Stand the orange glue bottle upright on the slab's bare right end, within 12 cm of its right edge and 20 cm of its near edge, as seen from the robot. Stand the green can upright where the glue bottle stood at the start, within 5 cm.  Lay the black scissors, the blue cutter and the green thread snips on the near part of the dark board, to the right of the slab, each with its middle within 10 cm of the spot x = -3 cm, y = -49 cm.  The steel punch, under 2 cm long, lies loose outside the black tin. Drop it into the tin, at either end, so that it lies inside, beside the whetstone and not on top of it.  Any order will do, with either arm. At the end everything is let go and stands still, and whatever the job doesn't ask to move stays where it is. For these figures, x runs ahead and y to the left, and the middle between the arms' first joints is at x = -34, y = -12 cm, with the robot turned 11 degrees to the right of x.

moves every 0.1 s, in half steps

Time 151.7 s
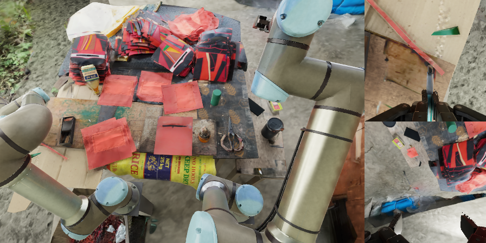C562 R572602381530564570408501538087 L295754367500600499404500472009

L500480502
L498488502
L498494502
L498494502
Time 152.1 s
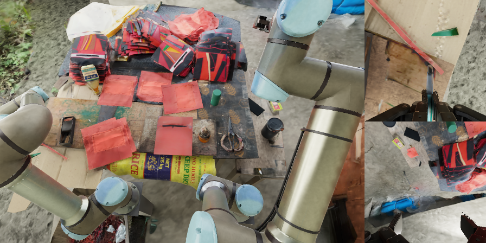C562 R572602381530564570408501538087 L295752367500600499404500472009

L498496502
hold
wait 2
L518496499
L534494501
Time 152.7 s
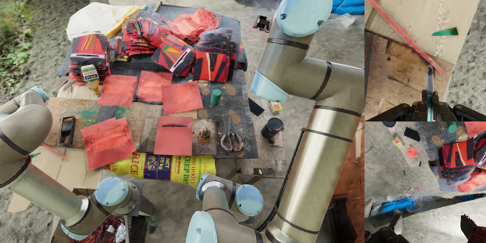C562 R572602381530564570408501538087 L296751367500600500404500472009

L572488500
L594486500500504500492
L631480498
L646478500500506500492
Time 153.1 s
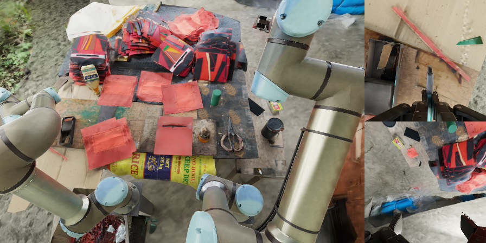C562 R572602381530564570408501538087 L314748367500600500403500474009

L660476501
L660476501500506500492
L663476499500506500492
L661476499500506500492
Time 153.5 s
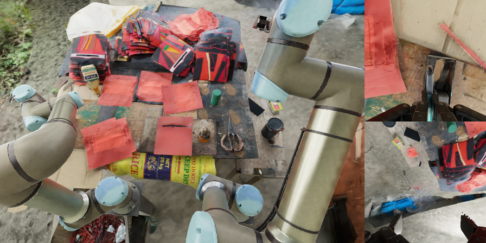C562 R572602381530564570408501538087 L340744367500600500403500477009

L663476499500506500492
L661478499
L663478497500506500492
L661478497500506500492
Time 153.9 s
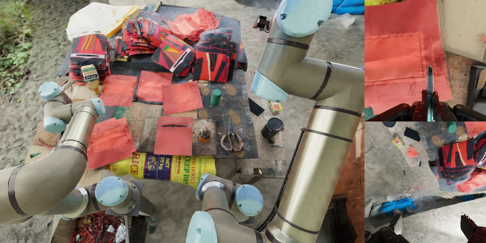C562 R572602381530564570408501538087 L369739367500600500402500480009

L661476499500506500492
L661476499498504500492
L661476499498504500492
L661478497498506500492
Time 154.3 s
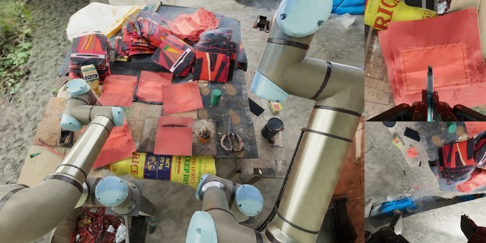C562 R572602381530564570408501538087 L402734367500600500401500484009

L661478497500506500492
L661478497500506500492
L661478497
L659478497498506500492
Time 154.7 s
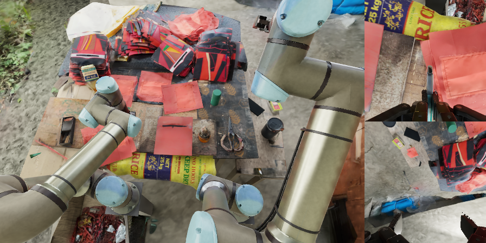C562 R572602381530564570408501538087 L431729367500600500401500487009

L659476499
L661476499500506500492
L661476499500506500492
L661476499500506500492
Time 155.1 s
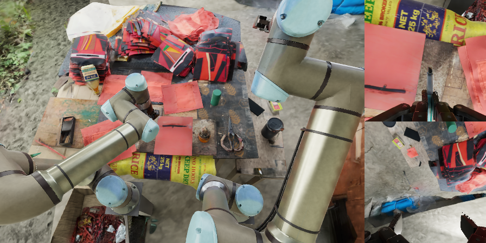C562 R572602381530564570408501538087 L456725367500600500400500490009

L661476499498506500492
L661478497
L661478497498506500492
L661478499
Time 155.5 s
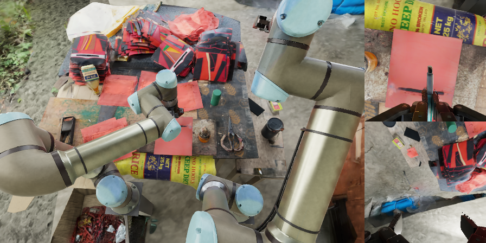C562 R572602381530564570408501538087 L489720367500600500400500494009

L661478499500506500492
L661478499500506502492
L661478497500506502492
L661478499500506502492
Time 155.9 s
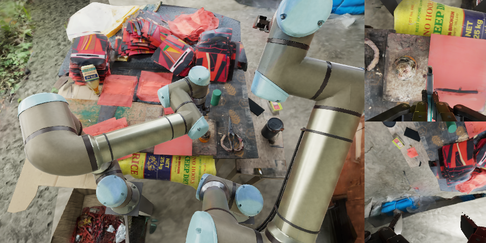C562 R572602381530564570408501538087 L518715367500600500400500498009

L661478499
L659480499500506500492
L661480499
L659480499498506500492
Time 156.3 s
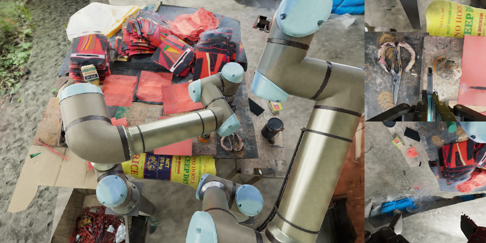C562 R572602381530564570408501538087 L547711367501600500400501501009

L661488499498506502492
L661498497498506502492
L657530497500506502492
L651554498
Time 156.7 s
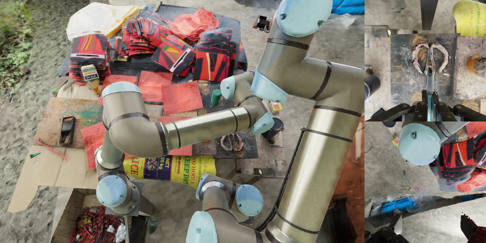C562 R572602381530564570408501538087 L576711367500600500400500504009

L623598498
L602622498
L560648499
L540650499
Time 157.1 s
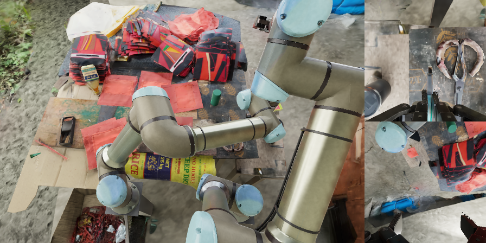C562 R572602381530564570408501538087 L593732367500600500400500505009

L512638499
L506622496
L498594498
L498580498
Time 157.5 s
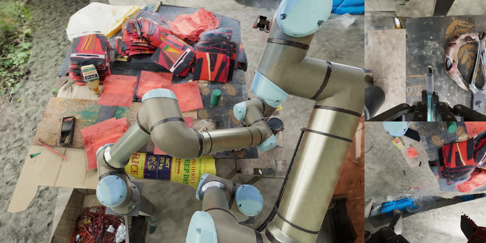C562 R572602381530564570408501538087 L594750367500600500400500505009

L498558498
L498546498
L498526498500500500514
L498516498500500500513
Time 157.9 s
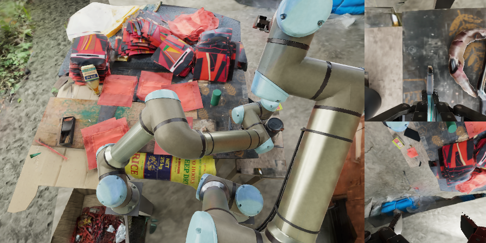C562 R572602381530564570408501538087 L594758367500600500400500505014

L498508498500500502514
L498504498
L498504498
L498504500
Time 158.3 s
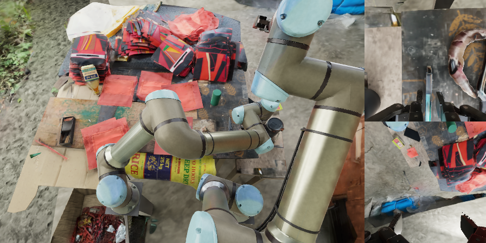C562 R572602381530564570408501538087 L594758367500600500400500505022

L500504500
hold
hold
hold
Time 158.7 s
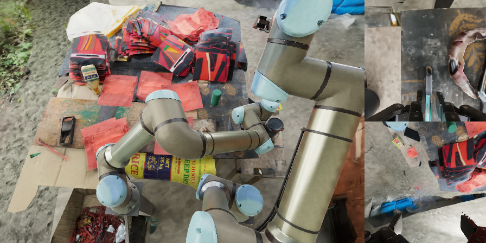C562 R572602381530564570408501538087 L594759367499600500400499505022

hold
L500480500
L500462500
L500424500
L502396500
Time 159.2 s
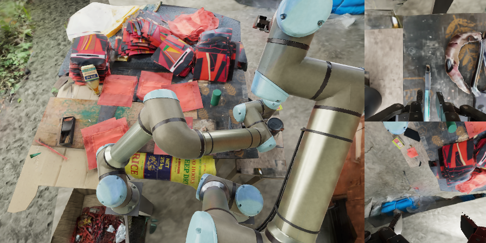C562 R572602381530564570408501538087 L593751367499600500400499505022

L496364502
L492348501
L465344505
L441350507
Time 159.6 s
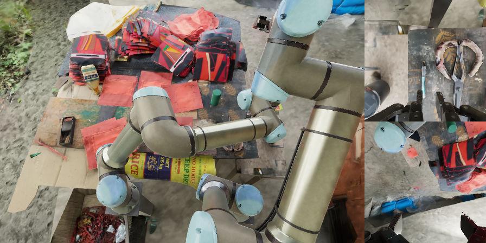C562 R572602381530564570408501538087 L590726367499600500400499505022

L399386514500496498500
L372416514500490498500
L348464518500486500500
L344488516500484500500
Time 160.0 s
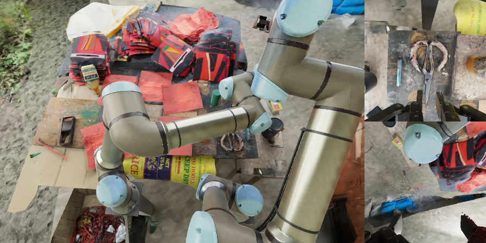C562 R572602381530564570408501538087 L568713369499600500400499499022

L342516517500484500500
L340520517500484498500
L344524518500484498500
L342526515500484500500
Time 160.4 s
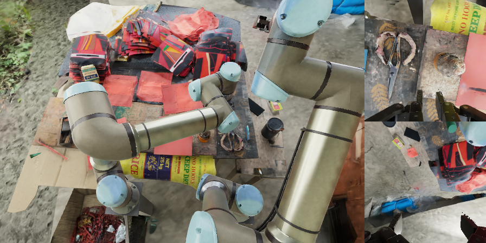C562 R572602381530564570408501538087 L539717372500600500401500489022

L344526516500484500500
L342526515500484500500
L342526517500484498500
L342528517500484498500
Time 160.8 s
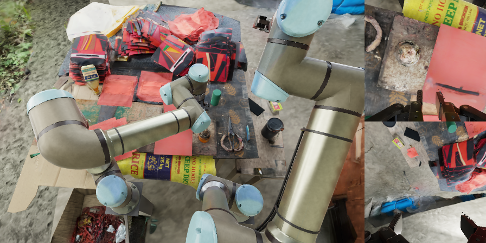C562 R572602381530564570408501538087 L511722375500600500402500479022

L342528517500484500500
L342528515500484500500
L344526516500484500500
L344526516502484498500
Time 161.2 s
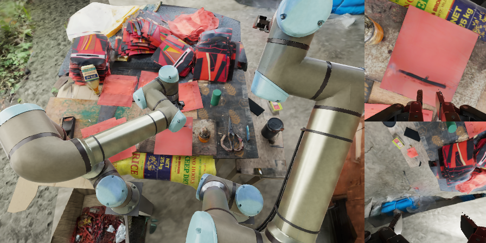C562 R572602381530564570408501538087 L482727378500600499405500470022

L344526516500484500500
L342528515500484500500
L342528515500486500500
L342528515502486500500
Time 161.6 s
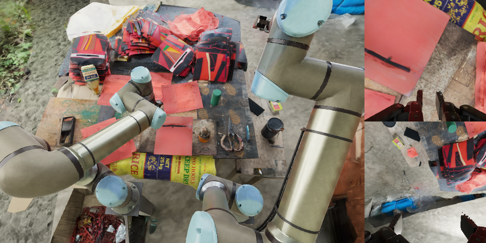C562 R572602381530564570408501538087 L454732381500600500408500461022

L342528515500484500500
L342528515500484500500
L342530513500484500500
L342530513500484500500
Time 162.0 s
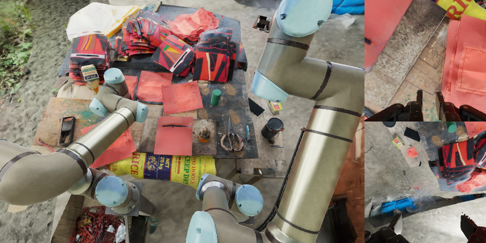C562 R572602381530564570408501538087 L426737384500600500412500452022

L342530513500484500500
L342530515500484500500
L344528516500484500500
L344528518500484500500
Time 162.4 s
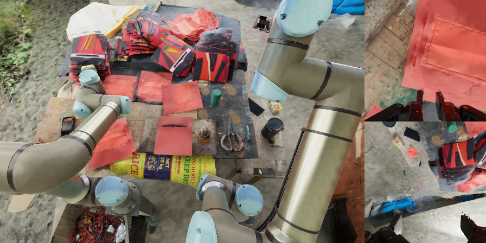C562 R572602381530564570408501538087 L397743386500600499418499443022

L344532516500484500500
L344536516502486500500
L361544513500488500500
L375550512500490500500
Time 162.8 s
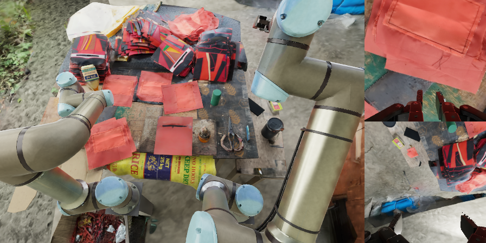C562 R572602381530564570408501538087 L371750389500600500423499436022

L411558509500494500500
L433560507
L468552503
L482544501
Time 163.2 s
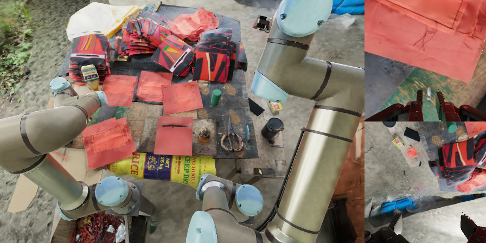C562 R572602381530564570408501538087 L360760390500600500424500435022

L496522500
L498510498
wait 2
L500502498
L500504498
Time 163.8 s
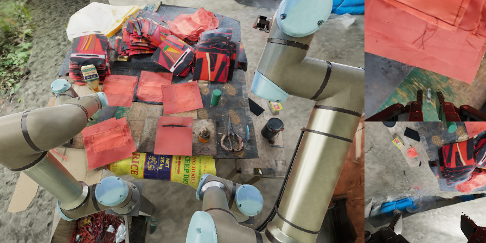C562 R572602381530564570408501538087 L360762390500600500424500435022

L500506498500498500500
L500506500
L500506500
L500506500
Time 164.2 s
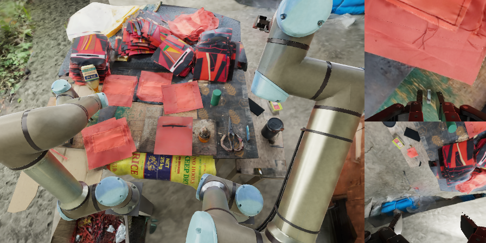C562 R572602381530564570408501538087 L360763390500600500424500434022

L498506500
L498506498
L500506498
L500504498
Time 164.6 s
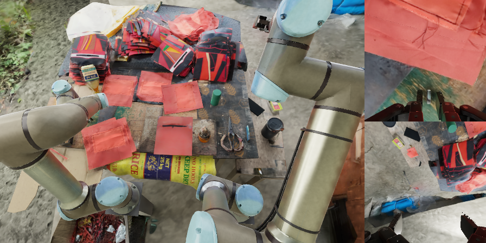C562 R572602381530564570408501538087 L360763390500600500424500434022

L500504498
L500504498
L500504498
L500504500
L500504500
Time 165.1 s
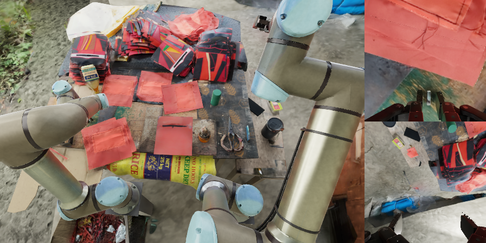C562 R572602381530564570408501538087 L360764390500600500425500434022

L500504500
L500504500
L500504500
L500504500
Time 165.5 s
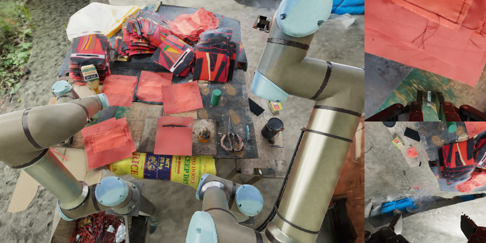C562 R572602381530564570408501538087 L360765390500600500425500434022

L500504500
L500504500
L500504498
L500500500
